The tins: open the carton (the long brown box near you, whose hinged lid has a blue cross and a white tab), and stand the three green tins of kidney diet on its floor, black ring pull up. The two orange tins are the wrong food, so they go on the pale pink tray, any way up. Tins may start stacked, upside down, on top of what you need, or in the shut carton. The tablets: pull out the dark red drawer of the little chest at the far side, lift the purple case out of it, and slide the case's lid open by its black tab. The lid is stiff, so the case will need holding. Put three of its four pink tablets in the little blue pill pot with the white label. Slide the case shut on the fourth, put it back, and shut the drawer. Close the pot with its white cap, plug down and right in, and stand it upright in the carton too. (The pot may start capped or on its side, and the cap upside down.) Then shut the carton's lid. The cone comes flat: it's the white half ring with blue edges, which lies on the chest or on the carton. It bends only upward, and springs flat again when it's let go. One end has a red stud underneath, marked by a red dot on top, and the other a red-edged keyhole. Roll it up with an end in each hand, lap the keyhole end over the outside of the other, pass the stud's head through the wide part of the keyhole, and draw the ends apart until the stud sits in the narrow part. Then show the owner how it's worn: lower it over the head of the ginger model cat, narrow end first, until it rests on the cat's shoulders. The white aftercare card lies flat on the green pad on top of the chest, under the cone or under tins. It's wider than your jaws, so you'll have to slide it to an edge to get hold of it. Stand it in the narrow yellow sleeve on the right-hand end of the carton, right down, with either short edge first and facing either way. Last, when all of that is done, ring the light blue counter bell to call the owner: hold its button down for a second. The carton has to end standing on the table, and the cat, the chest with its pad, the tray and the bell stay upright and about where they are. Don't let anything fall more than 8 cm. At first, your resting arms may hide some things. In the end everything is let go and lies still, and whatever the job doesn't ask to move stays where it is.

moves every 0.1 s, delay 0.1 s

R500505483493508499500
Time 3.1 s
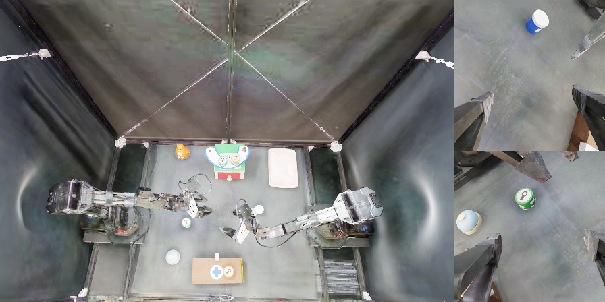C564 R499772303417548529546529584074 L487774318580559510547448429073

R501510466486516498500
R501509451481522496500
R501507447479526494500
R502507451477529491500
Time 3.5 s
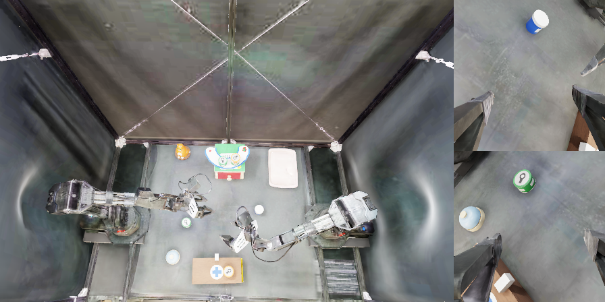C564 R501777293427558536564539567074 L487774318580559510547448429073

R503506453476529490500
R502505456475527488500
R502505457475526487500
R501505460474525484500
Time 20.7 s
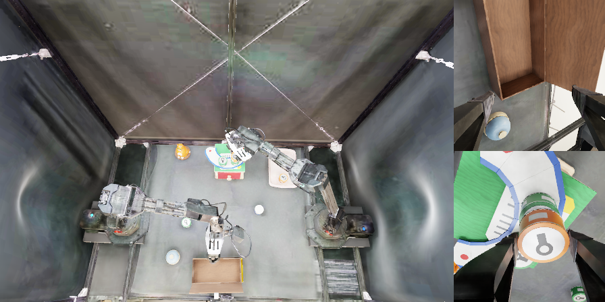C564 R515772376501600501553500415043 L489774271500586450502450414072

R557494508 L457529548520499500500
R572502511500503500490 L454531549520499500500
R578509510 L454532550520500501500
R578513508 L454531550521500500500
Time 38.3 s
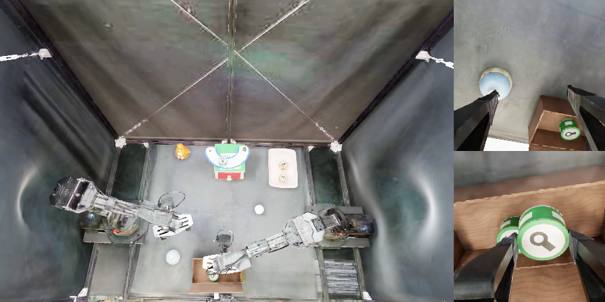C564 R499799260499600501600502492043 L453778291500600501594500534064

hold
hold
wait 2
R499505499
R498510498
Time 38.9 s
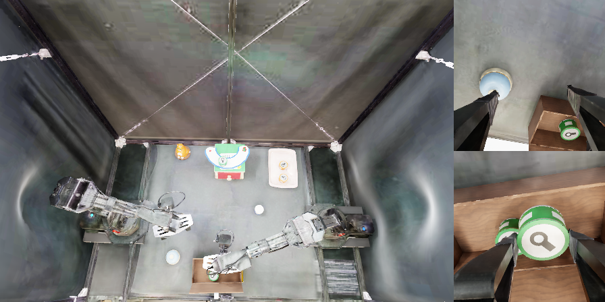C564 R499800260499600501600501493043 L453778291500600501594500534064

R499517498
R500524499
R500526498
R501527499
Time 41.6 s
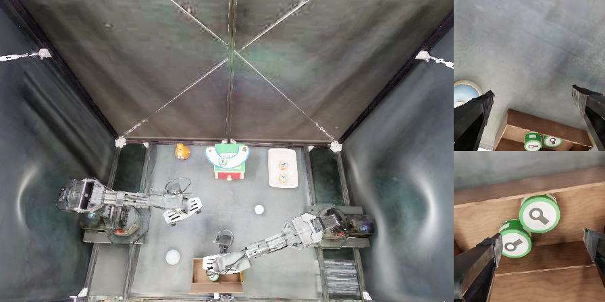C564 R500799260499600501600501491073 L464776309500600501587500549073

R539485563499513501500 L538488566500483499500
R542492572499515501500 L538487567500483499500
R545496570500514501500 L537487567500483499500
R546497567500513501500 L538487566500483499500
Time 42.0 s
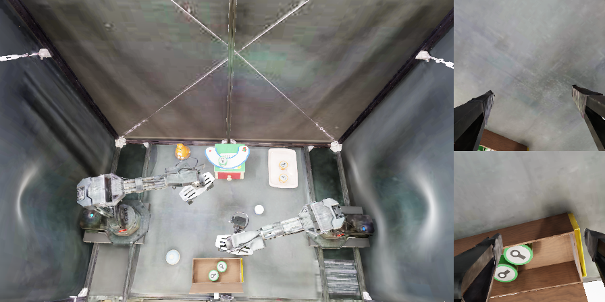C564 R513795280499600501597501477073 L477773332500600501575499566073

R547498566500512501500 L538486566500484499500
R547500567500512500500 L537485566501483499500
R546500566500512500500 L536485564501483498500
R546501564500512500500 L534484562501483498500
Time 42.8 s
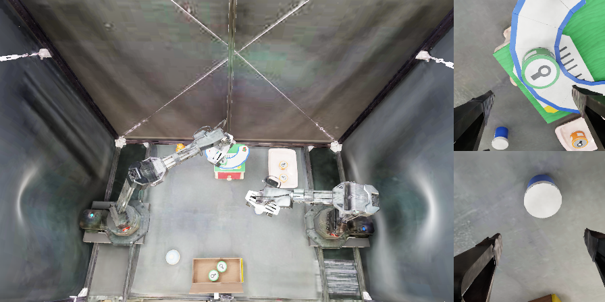C564 R541795321499600502588502453073 L499770372499600501548500588073

R503519502 L503508499
R502512500 L502502498
R502506501 L501496498
R503505501 L501496498
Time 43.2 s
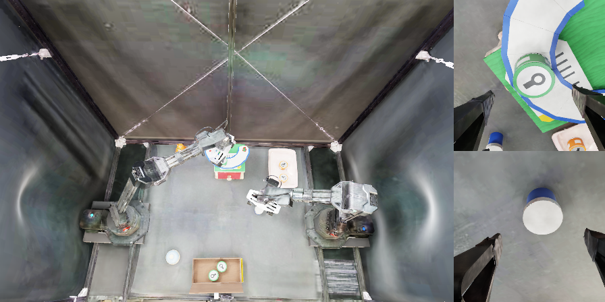C564 R542799322498600502588502453073 L500773373498600501548500588073

R502505501 L501494497
R502505500 L501495497
R502503501 L500494498
R501502501 L501495499
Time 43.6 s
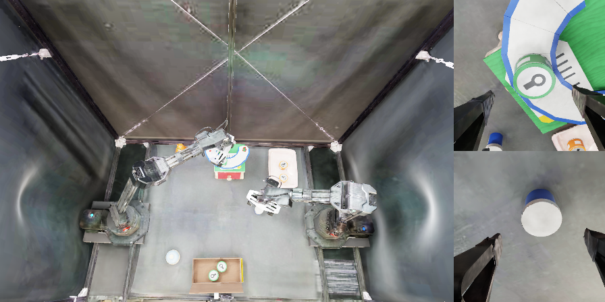C564 R542800322499600502588501453073 L500774373498600500547501588073

R501501501 L501493498
L501494498
L501495499
L500496500
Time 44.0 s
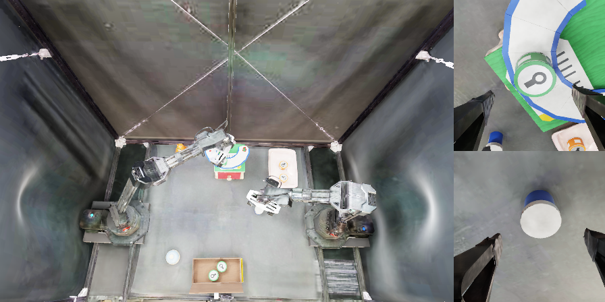C564 R543801322500600501588501453073 L500773373498600501547500588073

L500498501
hold
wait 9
L500503501500500500491
L500507502500500500491
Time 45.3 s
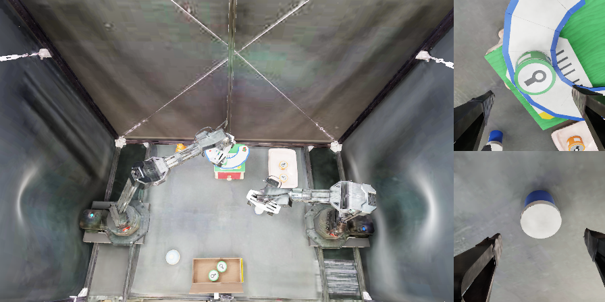C564 R543801322500600501588501453073 L500773372499600501547500588071

L499511504500500500494
L497513506
L498520503
L498527500
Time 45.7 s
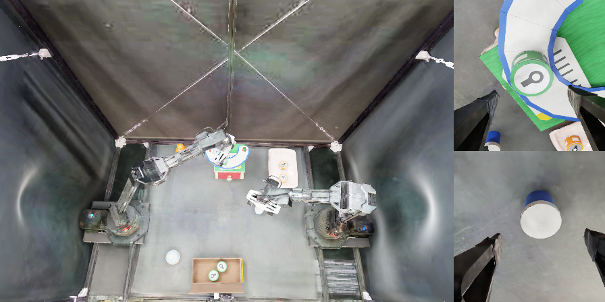C564 R543801322500600501588501453073 L501774373500600502547498588064

L498523499
L497515499
L497510500
L497507500
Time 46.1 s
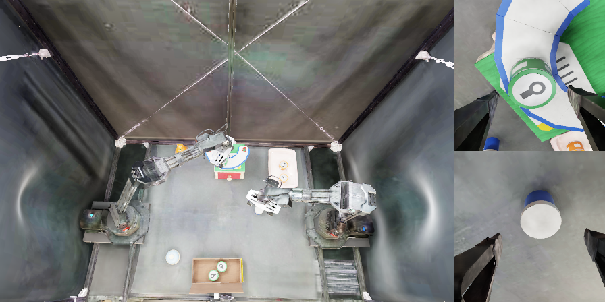C564 R543801322500600501588501453073 L501779373500600502547498588064

L497507500
L497507500
L498507500
L498505501
L499504500
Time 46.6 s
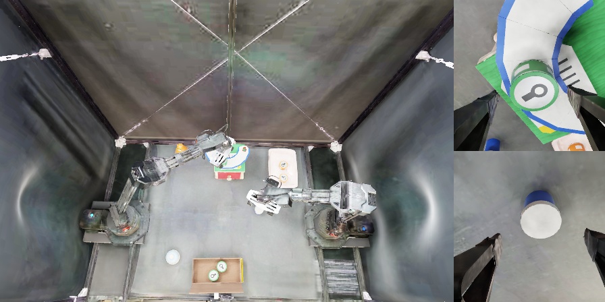C564 R543801322500600501588501453073 L500779373500600501547499588064

L499503501
L499502502
L500502501
hold
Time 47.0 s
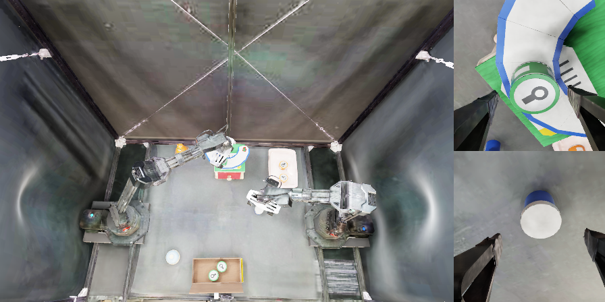C564 R543801322500600501588501453073 L500780373499600501547499588064

hold
hold
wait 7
L500499500500500500468
L500499500500500500468
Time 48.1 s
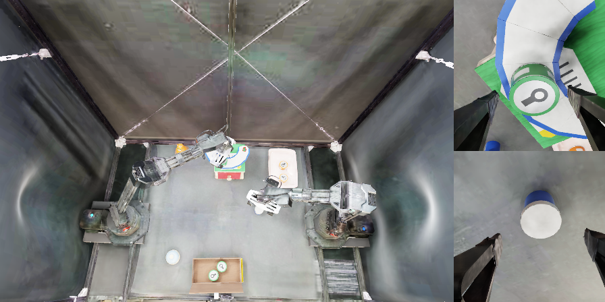C564 R543801322500600501588501453073 L500781373499600501547500588059

L500499500500500500480
L501500500500500500490
L500500500500500500490
L500499500500500499490
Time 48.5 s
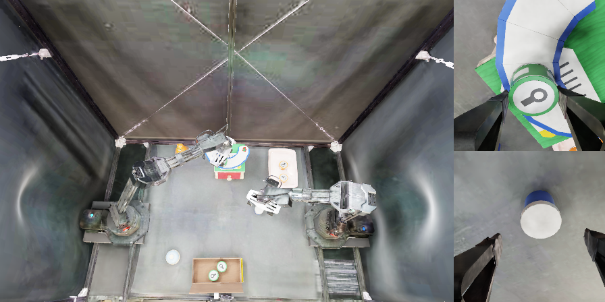C564 R543801322500600501588501453073 L500781373499600501547500588043

L501481500501500498490
L502463501502500497490
L499466484501504498490
L496477468501507499490
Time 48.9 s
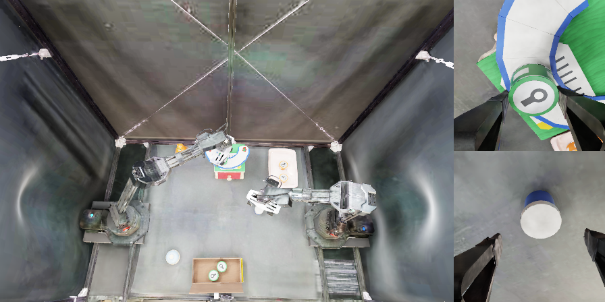C564 R543801322500600501588501453073 L500776373499600501547499588043

L492493446500512499490
L492503430500516499490
L491508423500518499490
L489509422500518499490
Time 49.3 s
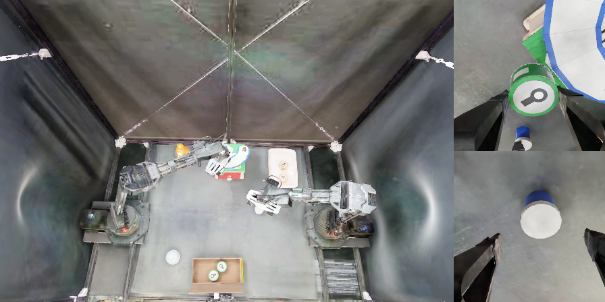C564 R543801322500600501588501453073 L497774356500600501558499582043

L487511424500517500490
L487512425500517500490
L487512424500516500490
L487512425500516500490
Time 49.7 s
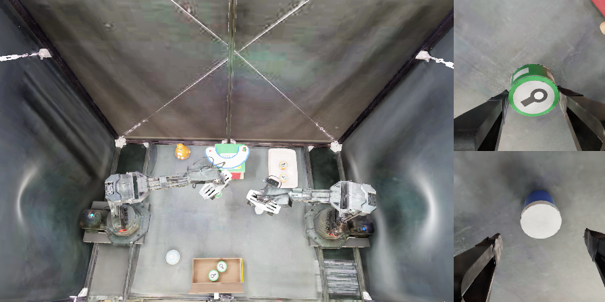C564 R543801322500600501588501453073 L494779330500600501573499568043

L486513424500516500490
L486513425500516500490
L485513425500516500490
L485514426500516500490
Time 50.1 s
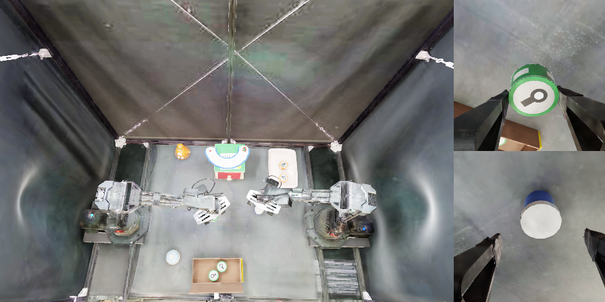C564 R543801322500600501588501453073 L490783305501600502585499553043

L484518426500516501490
L484520426500516502490
L486519427500516502490
L487517428500516502490
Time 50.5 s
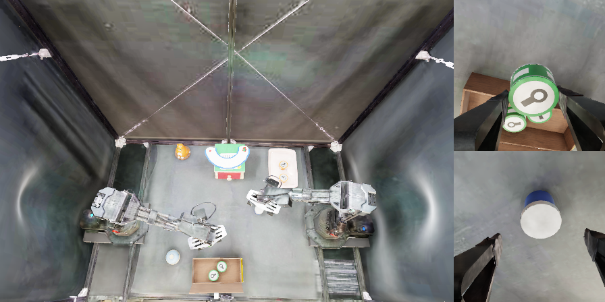C564 R543801322500600501588501453073 L486787279501600501594498535043

L491513439500513500490
L492513450500510500490
L493518473500506501490
L495524490
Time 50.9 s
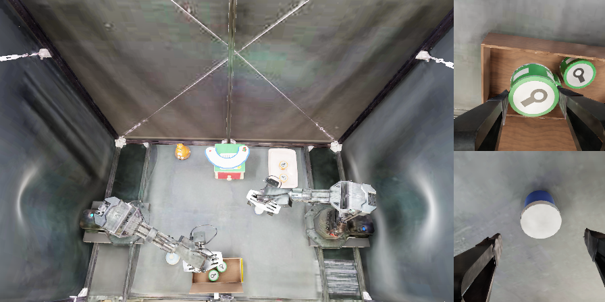C564 R543801322500600501588501453073 L482792259501600501598499521043

L497518498
L495512500
L495507500
L495507500
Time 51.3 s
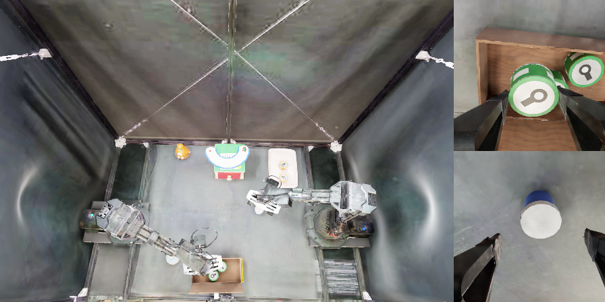C564 R543801322500600501588501453073 L482795257502600501598498519043

L495507500
L496504500
L498502500
L499502500
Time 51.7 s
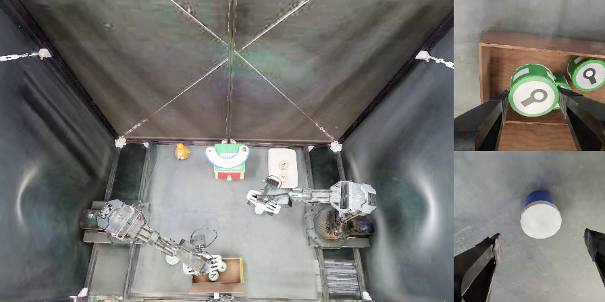C564 R543801322500600501588501453073 L482796258501600501598499519043

hold
hold
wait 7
L500507500
L500515500
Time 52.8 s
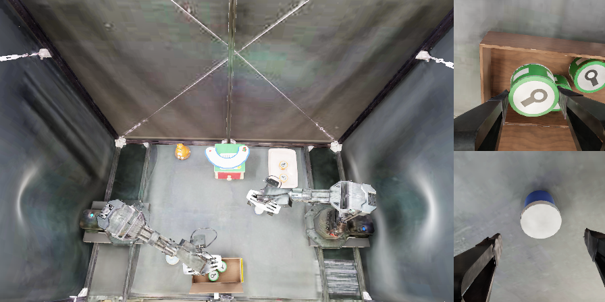C564 R543801322500600501588501453073 L481797258500600501598499519043

L500521499
L500522499
L500523500
L500522500
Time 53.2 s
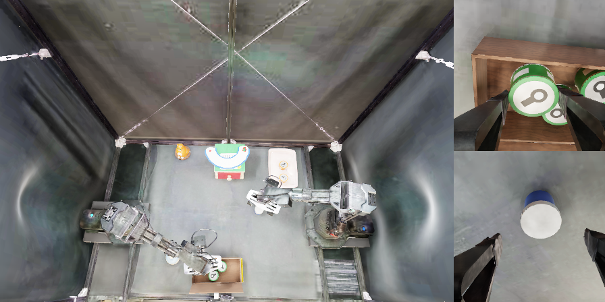C564 R543801322500600501588501453073 L481804258500600501598500520043

L500515500
L500506500
hold
hold
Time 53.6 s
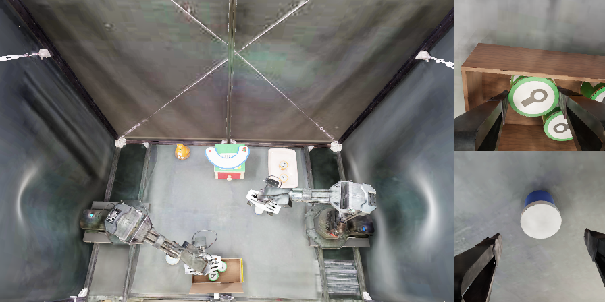C564 R543801322500600501588501453073 L482809258500600501598499520043

hold
R500508500500500500488
R500515501500500500488
R501520501500500500493
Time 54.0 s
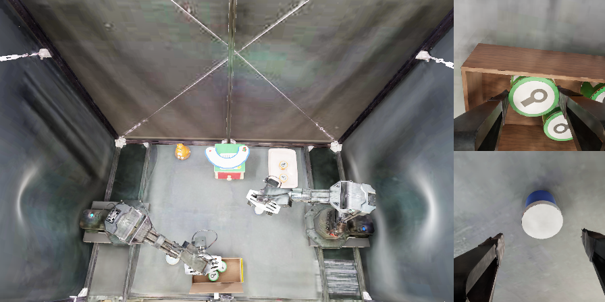C564 R542801322499600501588502453066 L482809258500600501598499520043

R504523500
R504516500
R505509499
R504505499
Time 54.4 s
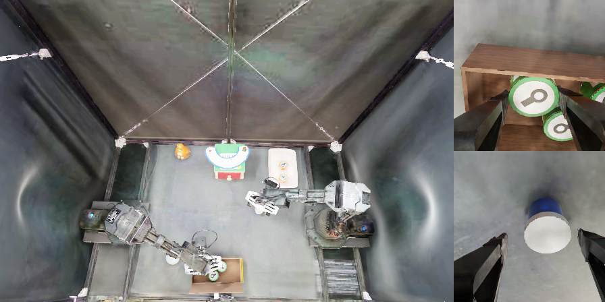C564 R542807323498600502588502453062 L482809258500600501598499519043

R504504499
R504504500
R505504499
R503503499
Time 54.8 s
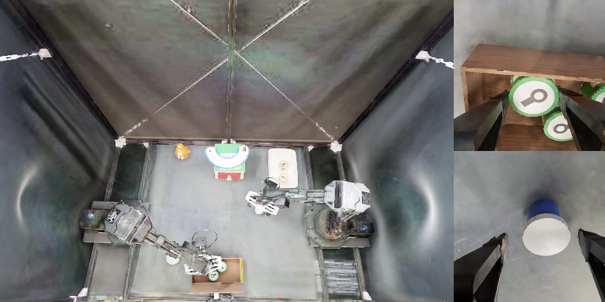C564 R542807323499600501588502453062 L482809258500600501598499520043

R502502499
hold
hold
hold
R501500500500500500467 L499501500501500501519
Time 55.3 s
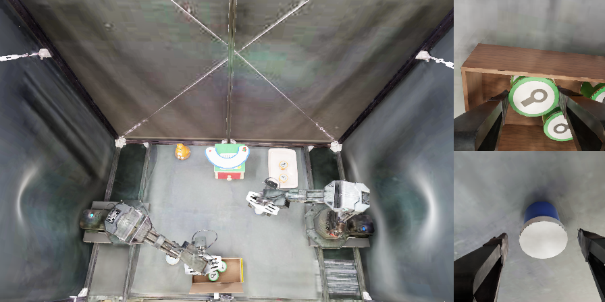C564 R543808322499600501588501453062 L482809258500600501598499520043

R500500501500500500467 L500501500501500500519
R500500500500500500480 L502499500500500500514
R500500500500500500491
R500499500500500500491
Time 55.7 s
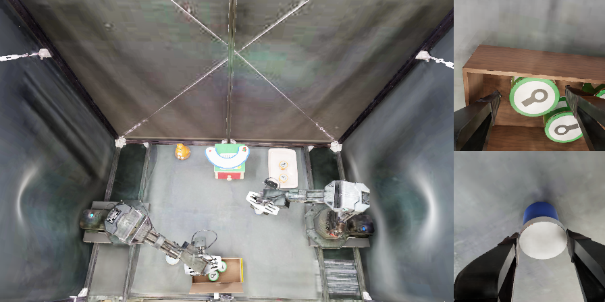C564 R543808322500600501588501453039 L481809258500600502598500520060

R500500500500500500491
hold
R496486501501500502490 L504483498499500498500
R493472502501500503490 L507467496498500496500
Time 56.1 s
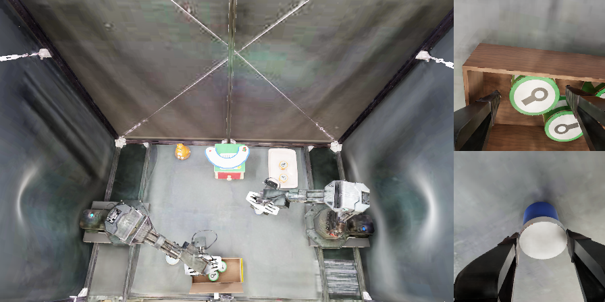C564 R543808322500600501588501453039 L481809257500600502598500520061

R495470501501500502490 L503467498499500498500
R499476500500500500490 L499473501500500500500
R499485500 L497485502
R495490501 L499490501
